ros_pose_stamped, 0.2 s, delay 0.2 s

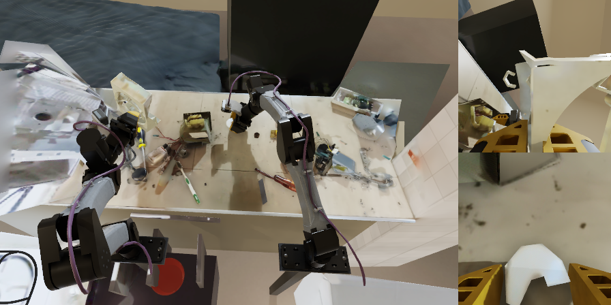R 517 -9 15, 7 61 -79, 100 -4 5, 47. L 339 286 245, 96 -29 -1, -7 -28 96, 5. Camera -193 -21 877, 55 2 -84, 5 -100 1
right_pose: {position: {x: 0.5167, y: -0.0092, z: 0.0154}, orientation: {x: -0.675, y: -0.662, z: -0.251, w: 0.207}}
right_gripper: {position: 0.0474}
left_pose: {position: {x: 0.3388, y: 0.2859, z: 0.2454}, orientation: {x: 0.627, y: 0.335, z: 0.499, w: 0.496}}
left_gripper: {position: 0.0052}

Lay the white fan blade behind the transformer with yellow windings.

right_pose: {position: {x: 0.5170, y: -0.0100, z: 0.0097}, orientation: {x: -0.679, y: -0.660, z: -0.249, w: 0.203}}
right_gripper: {position: 0.0369}
left_pose: {position: {x: 0.3387, y: 0.2861, z: 0.2456}, orientation: {x: 0.627, y: 0.335, z: 0.498, w: 0.496}}
left_gripper: {position: 0.0006}
